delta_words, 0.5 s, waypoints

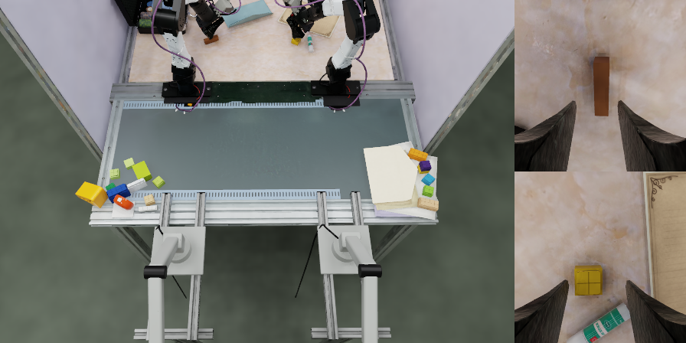R 162 1259 1316, -54 74 40, 50 -10 86, 56. L -211 1267 1314, 33 92 21, 43 6 -90, 40. Camera 1318, 0 89 45, 100 1 0

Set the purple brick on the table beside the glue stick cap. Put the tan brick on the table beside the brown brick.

R right 70 up 30 near 60 tipnear 14 cw 22 tipleft 6 open 1 L left 70 up 30 near 70 tipnear 4 ccw 30 tipright 2 open 1
